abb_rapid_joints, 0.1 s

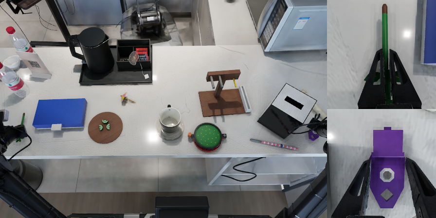R joints -35 130 -84 15 0 1, 396 -607 30, 38 -26 -89, -59 -81 -2, 42. L joints 46 131 -70 -13 -28 26, 396 633 35, 72 10 -69, 15 -99 2, 7. Camera 2 28 918, 48 1 -88, 1 -100 0
T_ROB_R: MoveAbsJ [-35.4,129.6,-84.0,14.7,0.5,1.3], vmax, fine, tool0;
T_ROB_R: g_MoveTo 41.5;
T_ROB_L: MoveAbsJ [45.9,130.6,-69.6,-13.3,-28.2,25.7], vmax, fine, tool0;
T_ROB_L: g_MoveTo 6.8;

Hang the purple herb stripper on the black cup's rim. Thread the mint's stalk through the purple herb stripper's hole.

T_ROB_R: MoveAbsJ [-37.0,124.9,-88.6,21.0,2.4,6.2], vmax, fine, tool0;
T_ROB_R: g_MoveTo 0.0;
T_ROB_L: MoveAbsJ [44.0,127.1,-71.1,-9.0,-29.5,27.6], vmax, fine, tool0;
T_ROB_L: g_MoveTo 5.3;
